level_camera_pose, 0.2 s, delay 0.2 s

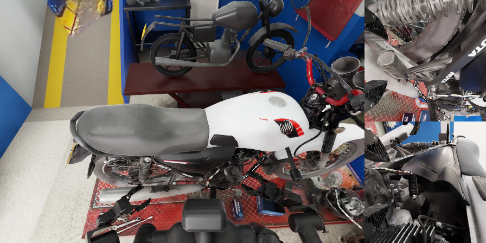R 325 949 361, -87 3 49, 49 5 87, 69. L -216 1020 307, 67 41 62, 58 22 -78, 65. Camera 1482, -1 78 63, 100 1 0
R581737340413503549549505587069 L446755327567541562558522422065

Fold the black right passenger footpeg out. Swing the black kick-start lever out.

R571732350411490544544504590070 L447755327568540561557522421064
